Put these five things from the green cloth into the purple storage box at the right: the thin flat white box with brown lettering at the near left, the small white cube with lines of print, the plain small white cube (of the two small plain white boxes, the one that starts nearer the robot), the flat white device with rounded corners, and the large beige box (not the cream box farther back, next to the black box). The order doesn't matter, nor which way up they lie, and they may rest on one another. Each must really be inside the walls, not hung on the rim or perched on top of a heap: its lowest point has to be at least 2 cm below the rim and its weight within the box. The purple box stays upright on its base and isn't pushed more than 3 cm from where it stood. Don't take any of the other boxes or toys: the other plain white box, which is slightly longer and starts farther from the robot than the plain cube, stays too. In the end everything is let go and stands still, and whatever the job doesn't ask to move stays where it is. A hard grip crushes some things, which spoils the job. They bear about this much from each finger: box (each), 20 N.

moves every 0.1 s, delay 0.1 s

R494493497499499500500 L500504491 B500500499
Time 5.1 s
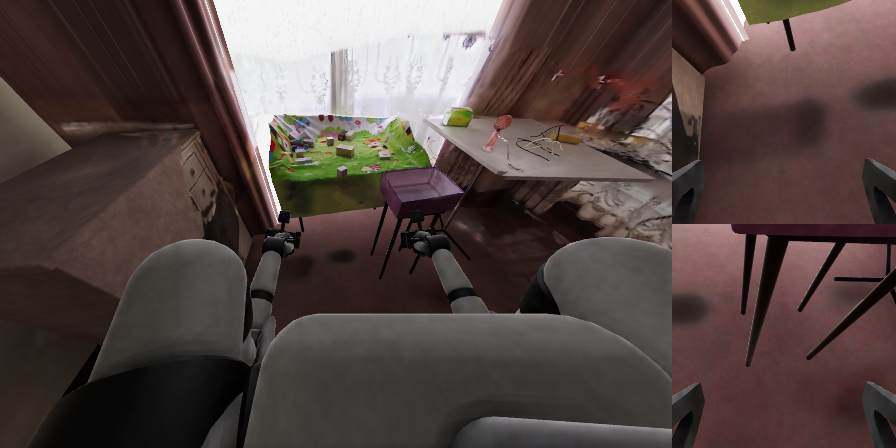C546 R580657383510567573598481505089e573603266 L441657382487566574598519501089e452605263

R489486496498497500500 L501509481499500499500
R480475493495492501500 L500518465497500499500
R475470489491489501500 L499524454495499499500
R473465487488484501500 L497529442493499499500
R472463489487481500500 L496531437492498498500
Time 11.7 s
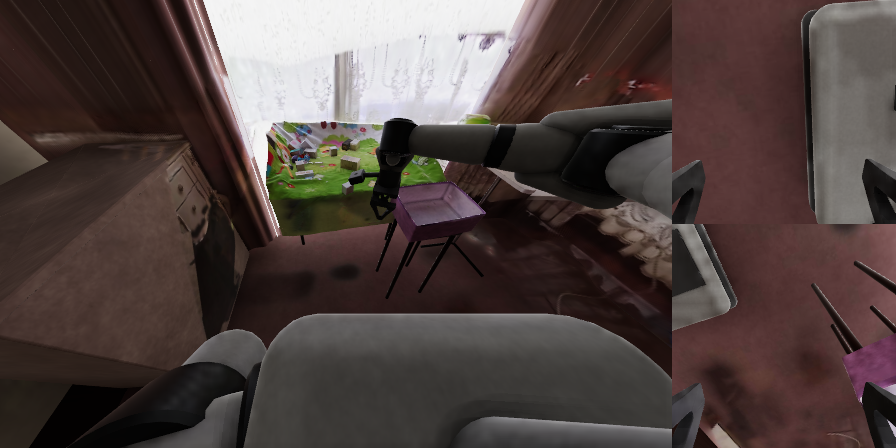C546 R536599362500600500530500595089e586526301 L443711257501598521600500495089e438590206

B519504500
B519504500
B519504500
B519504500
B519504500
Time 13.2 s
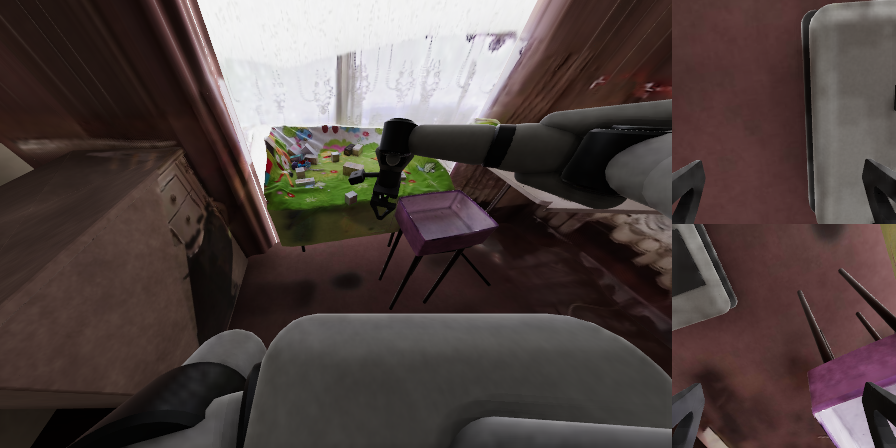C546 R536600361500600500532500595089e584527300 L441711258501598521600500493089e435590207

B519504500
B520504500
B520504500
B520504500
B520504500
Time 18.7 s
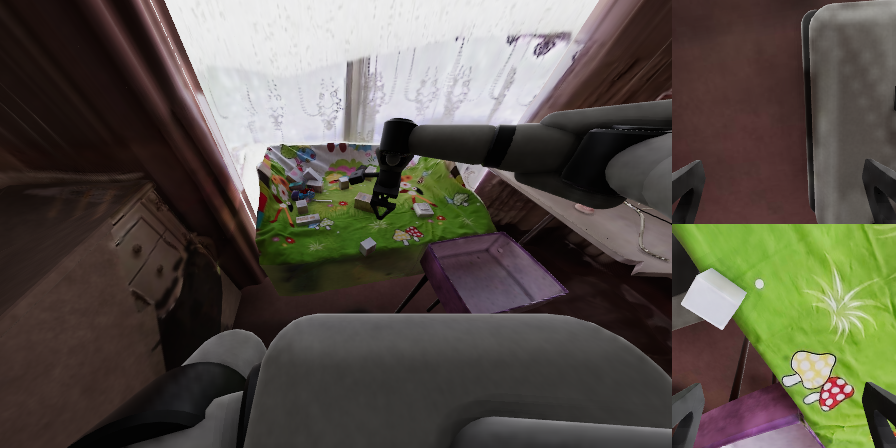C546 R538600360500600500531500595089e587527299 L444712256501598521600500494089e438591205

B520504500
B519504500
B519504500
B519504500
B519504500
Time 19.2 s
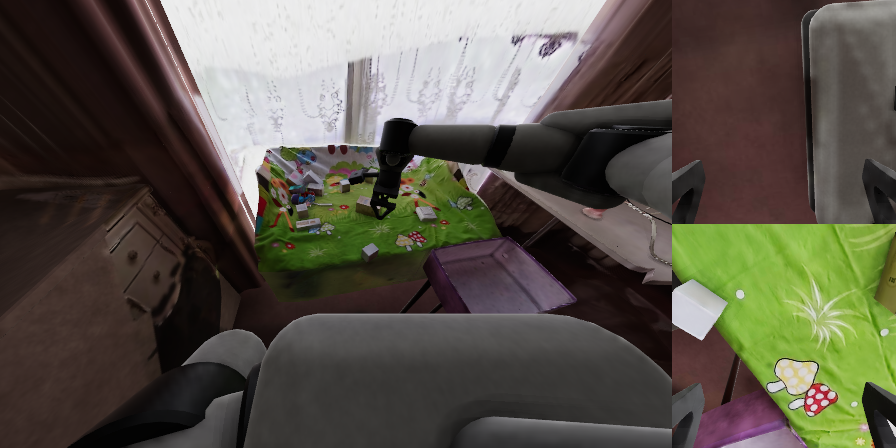C547 R533602360500600500531500595089e582529299 L439714255501598521600500494089e433592205

B519504500
B519504500
B519504500
B520504500
B520504500
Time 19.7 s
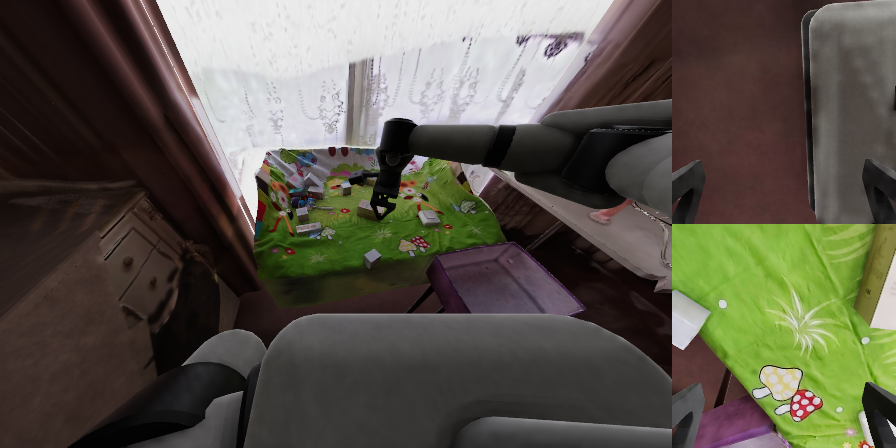C546 R534599357500600500532500595089e583526296 L440711253501598521600500494089e434590202

B520504500
B520504500
B519504500
B519504500
B519504500
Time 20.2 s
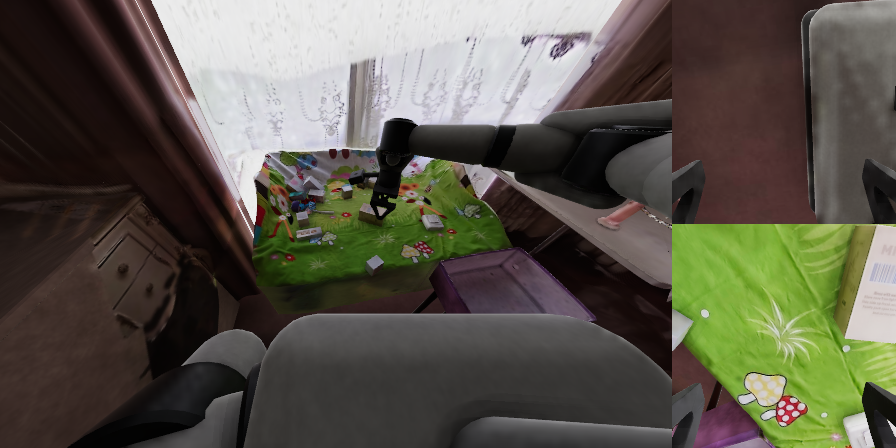C546 R535601364500600500531500595089e584528304 L442713260501598521600500495089e436592209

B519504500
B520504500
B520504500
B520503500
B519503500
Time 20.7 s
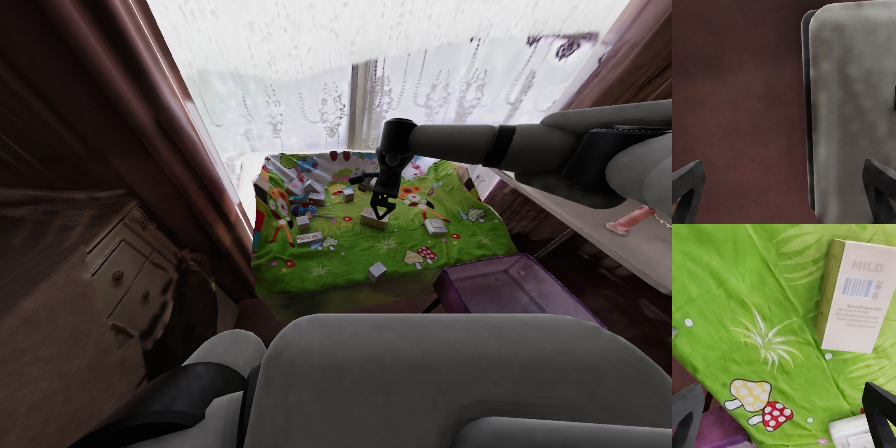C545 R533599363500600500531500595089e582527302 L439711259501598521600500494089e433590208

B519504500
B519504500
B519504500
B520504500
B520504500
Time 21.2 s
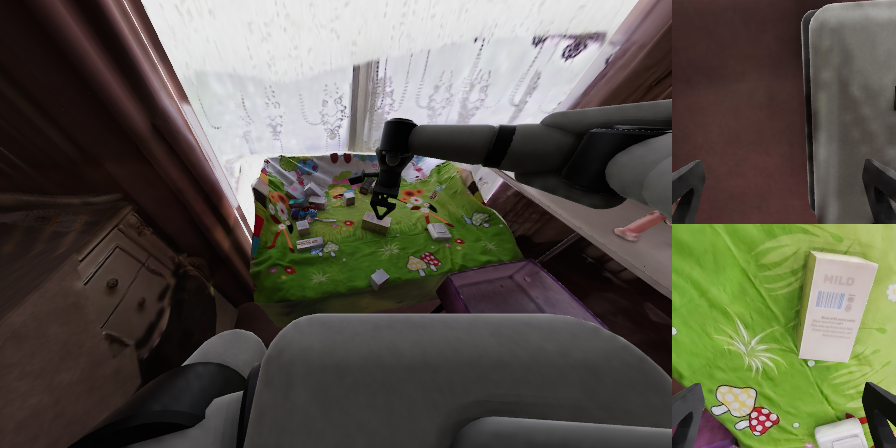C546 R538603359500600500531500595089e587530298 L445715255501598521600500494089e439594204

B520504500
B520504500
B519504500
B519504500
B519504500
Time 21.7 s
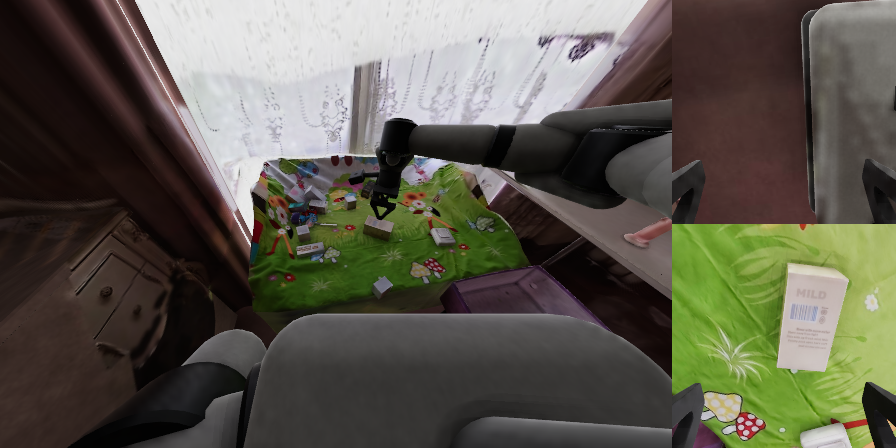C546 R532598361500600500531500595089e581525301 L439710256501598521600500495089e434588205

B519504500
B520504500
B520504500
B520504500
B514503500
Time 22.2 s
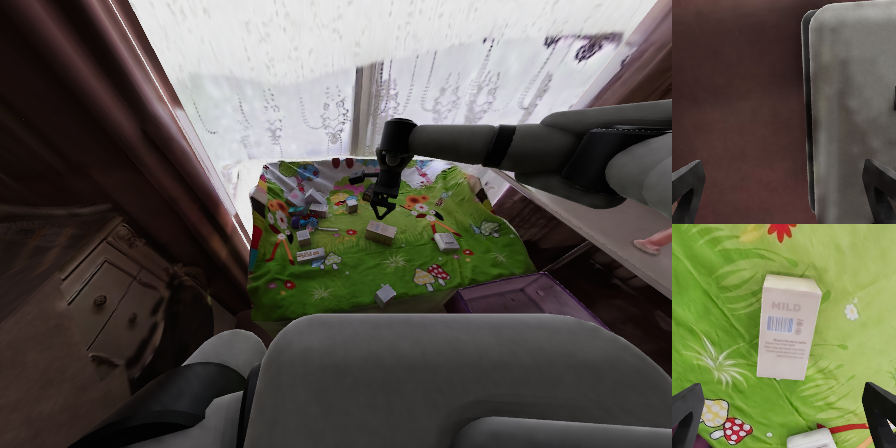C546 R537598364500600500531500595089e586525303 L443710260501598521600500494089e437588209

B509502500
hold
hold
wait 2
R503509497500502501495
R507518494500504501495
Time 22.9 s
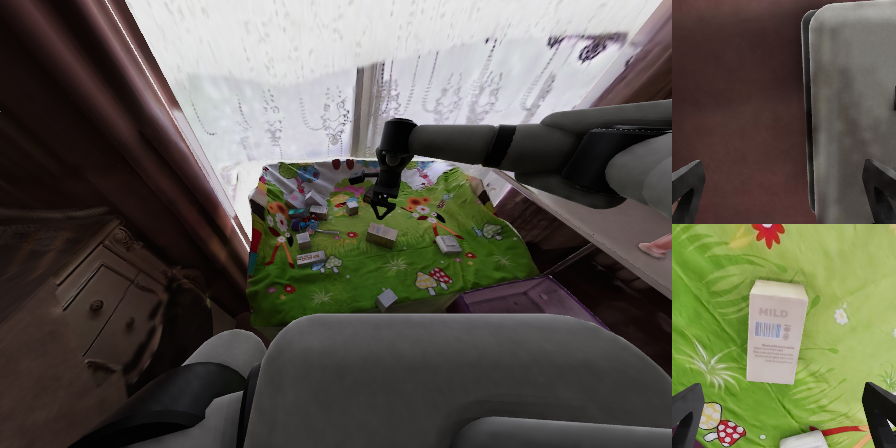C546 R533600360500600501532499595088e582529299 L438712257501598521600500493089e432591206

R510533489499508501491
R512542487498510500494
R507538489498507500500
R503531492498503501500
R500515498e500505500
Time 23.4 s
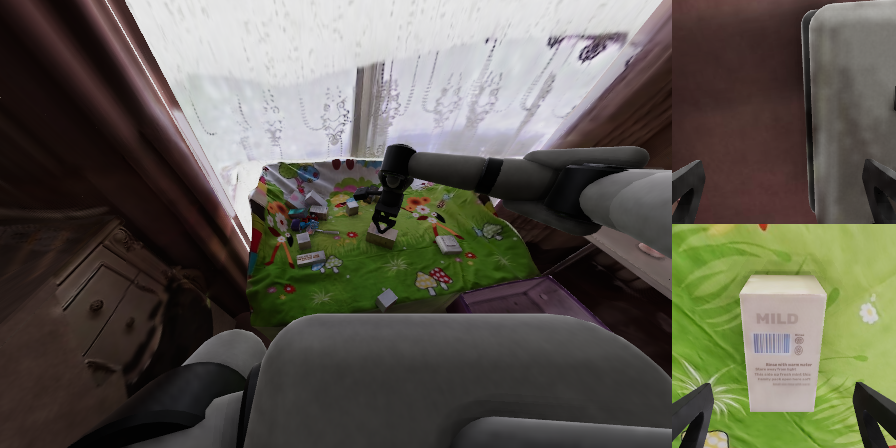C546 R537616356500600499542501591078e584539299 L438712257501598521600500493089e432591206

R500504501e499498500
R501499502
hold
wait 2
R500502501
R500506501
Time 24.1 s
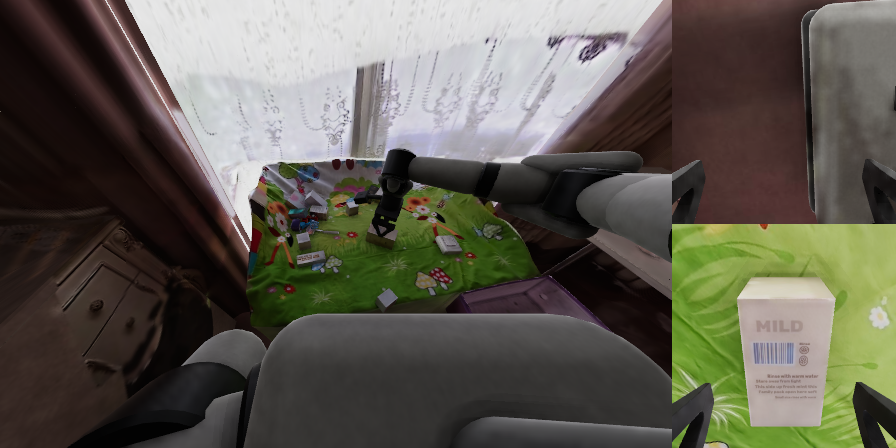C546 R537618356499600500543501590078e584541299 L438712257501598521600500493089e432591206

R500507501
R500509500
R501510500
R500509500e497499501
R501509501e497497501
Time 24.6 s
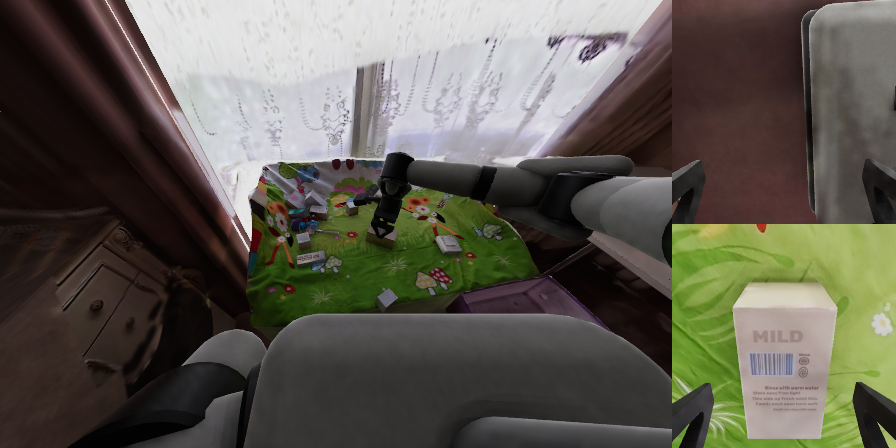C546 R537620357499600500543501590078e584542299 L438712257501598521600500493089e432591206

R501508500
R499505501
R499507500
R500508500
R501509499
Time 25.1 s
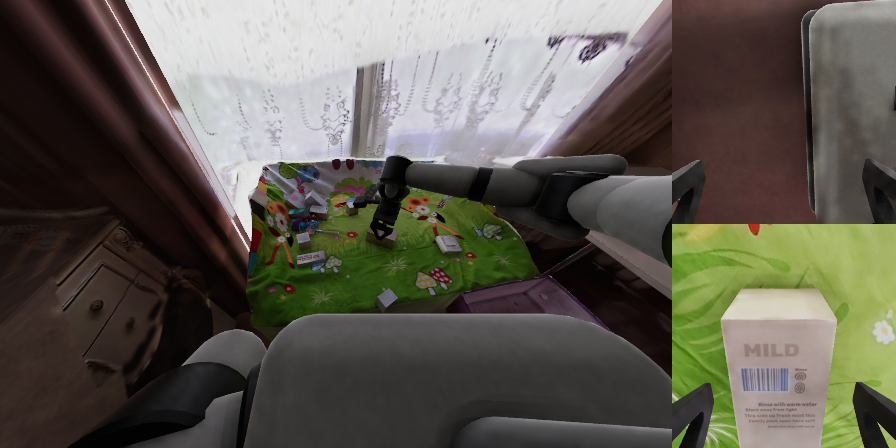C546 R537623357499600500543500590078e583542300 L438712257501598521600500493089e432591206

R501509499500500500495
R500509500500499500495e497499501
R501510499500500499495e497499501
R501506499500500499495
R499500501501500500495
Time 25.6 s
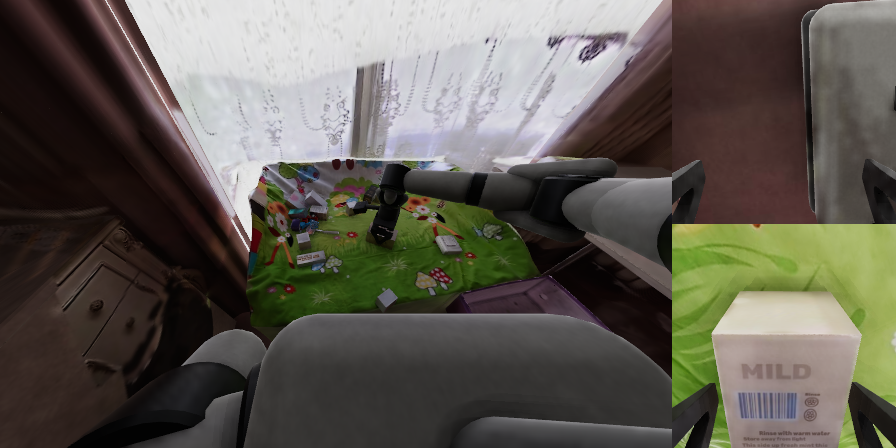C546 R537628356500600500542500591071e582543300 L438712257501598521600500493089e432591206

R500499501500500500495
R501500500500501500495
R500499500500501500495
R500500499500500501495
R500500500500500501495
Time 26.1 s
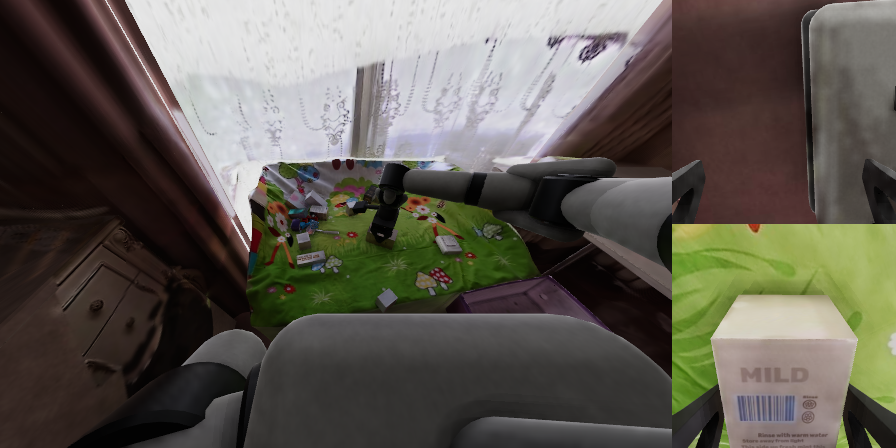C546 R537628357500600500542500591062e582543300 L438712257501598521600500493089e432591206

R500500500500500500495
R501500500500500500495
R501500500500500500495
R500500500500500500495
R500500500500500500495
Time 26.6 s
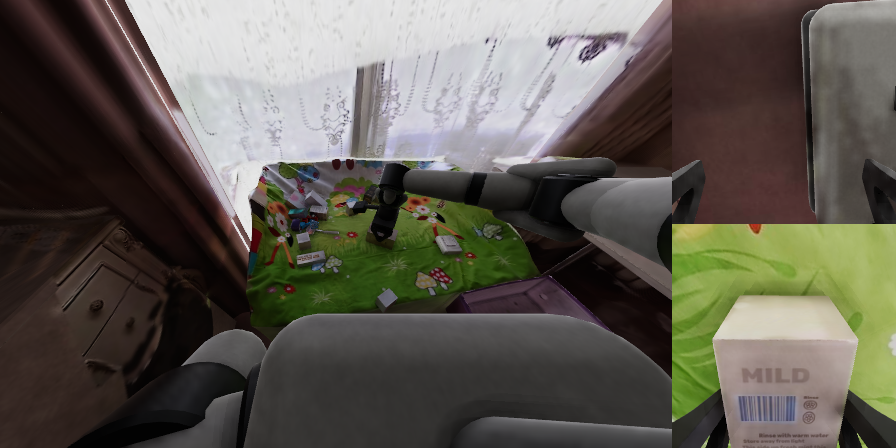C546 R537627357500600500542500591054e582543300 L438712257501598521600500493089e432591206

R501500500500500500495
R501500500500500500495
R500500500500500500495
R500500500500500500495
R500500500500500500495
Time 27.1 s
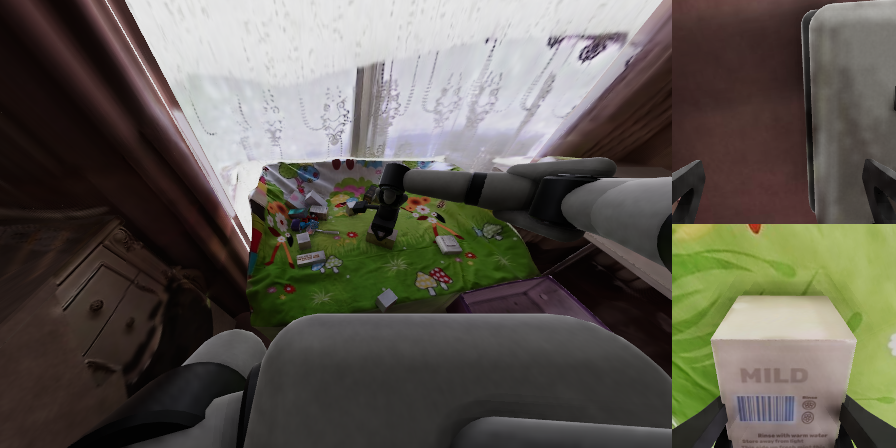C546 R537627357500600500542500591046e582543300 L438712257501598521600500493089e432591206

hold
hold
R501500500500500500507
R500493500
R500486500
R499474500
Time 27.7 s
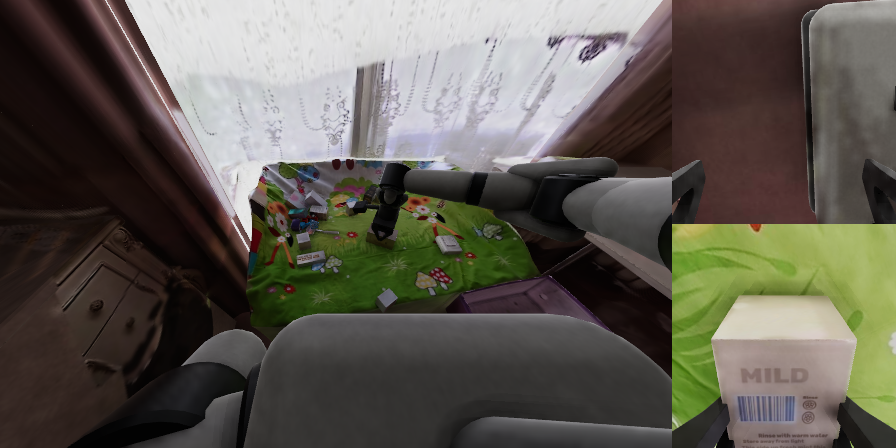C546 R537626357500600500542500591045e582541300 L438712257501598521600500493089e432591206

R499466500
R500464501
R501465502
R500479501e498481499
R500491501e497489500
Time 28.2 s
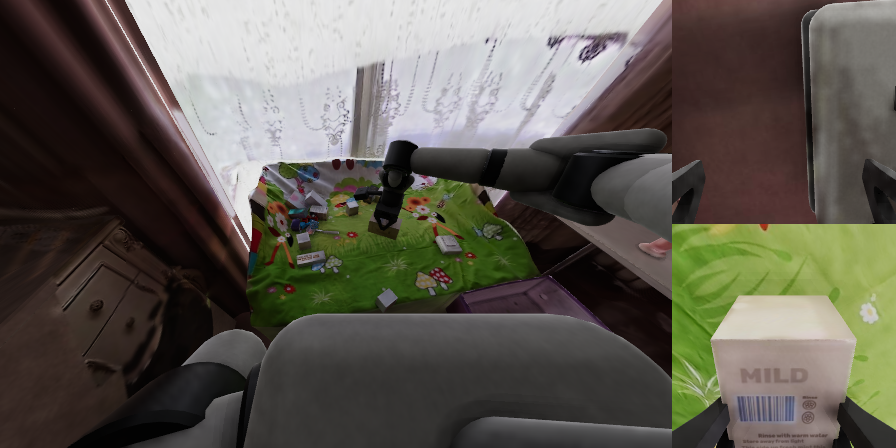C546 R536611357499600500542500591045e583534299 L438712257501598521600500493089e432591206

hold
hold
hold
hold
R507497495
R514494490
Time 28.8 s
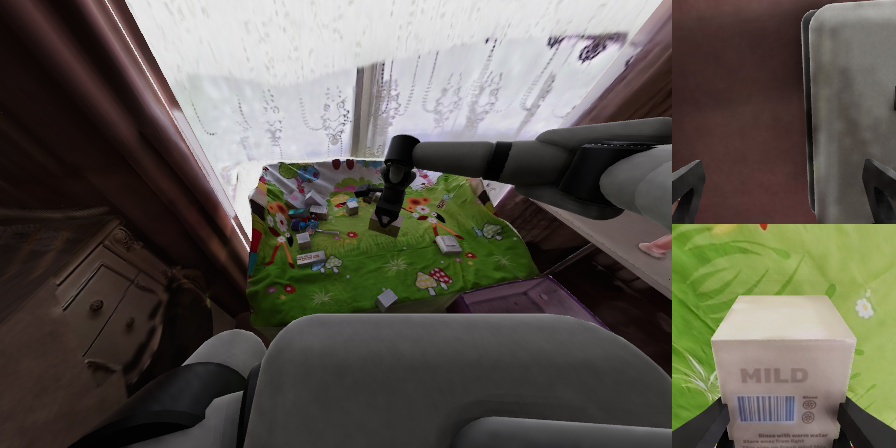C546 R537611356499600500542500591045e585530297 L438712257501598521600500493089e432591206

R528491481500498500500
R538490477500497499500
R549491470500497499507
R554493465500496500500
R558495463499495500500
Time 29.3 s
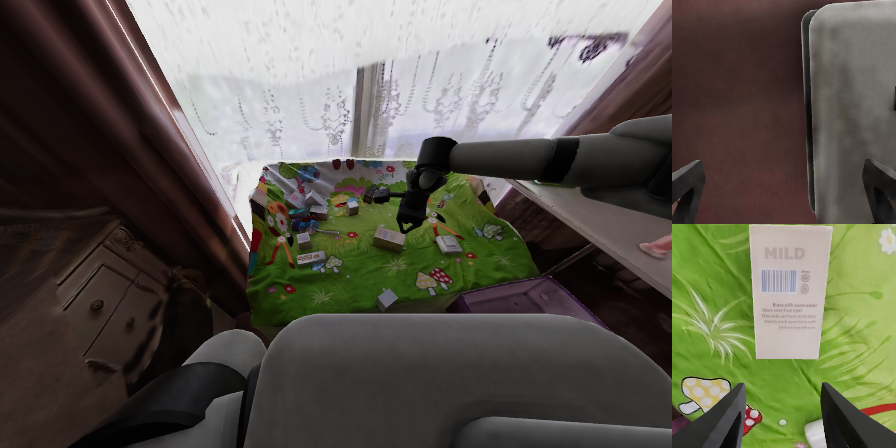C546 R554608343499600500535500594043e597522283 L438712257501598521600500493089e432591206

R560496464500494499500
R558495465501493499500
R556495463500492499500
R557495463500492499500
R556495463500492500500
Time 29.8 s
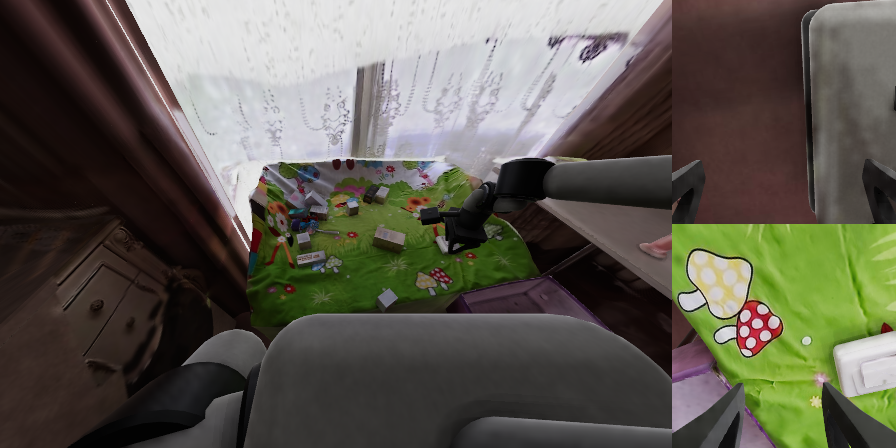C546 R579608327499600500523500597043e607512259 L438712257501598521600500493089e432591206

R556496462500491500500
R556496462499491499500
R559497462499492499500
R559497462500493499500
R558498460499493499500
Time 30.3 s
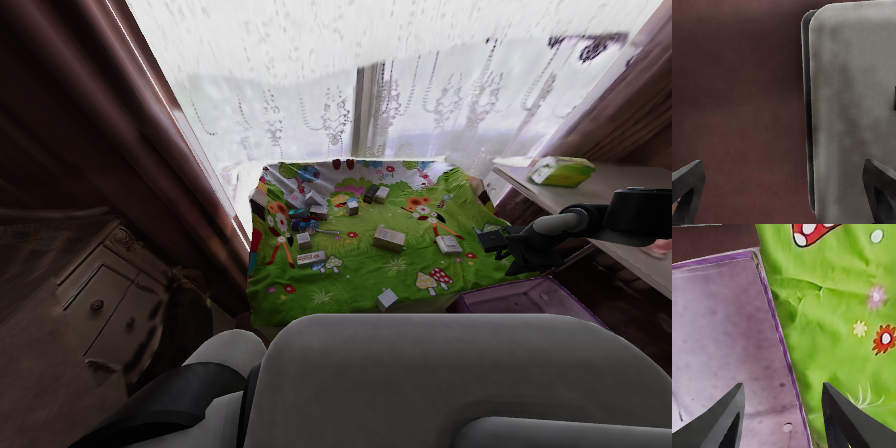C546 R605606309498600501504499600043e608506234 L438712257501598521600500493089e432591206

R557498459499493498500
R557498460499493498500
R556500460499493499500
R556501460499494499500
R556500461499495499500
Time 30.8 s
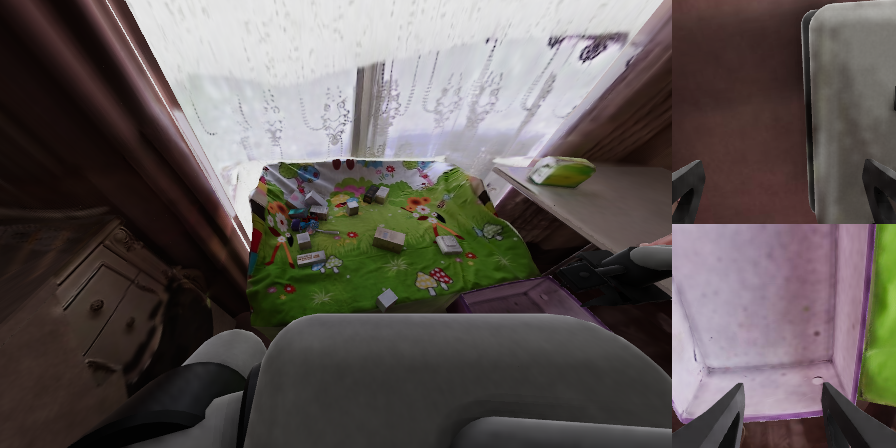C546 R635606288499600500488500599043e605505224 L438712257501598521600500493089e432591206

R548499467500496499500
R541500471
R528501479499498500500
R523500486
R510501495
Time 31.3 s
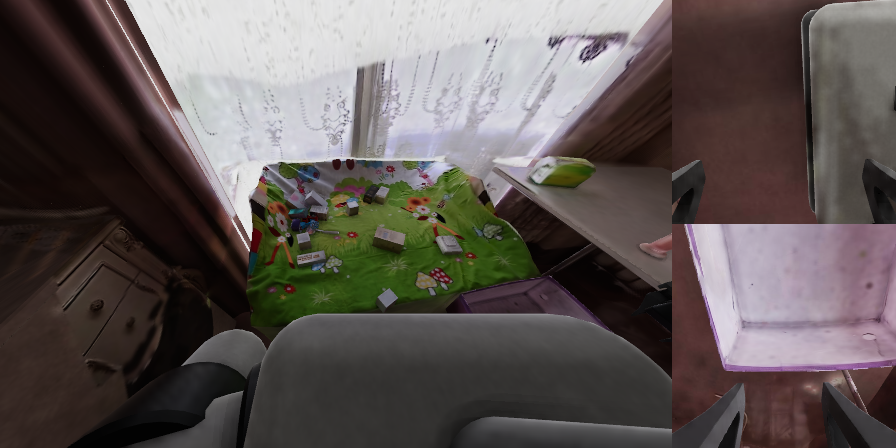C546 R654605275499600501485499599043e606505226 L438712257501598521600500493089e432591206

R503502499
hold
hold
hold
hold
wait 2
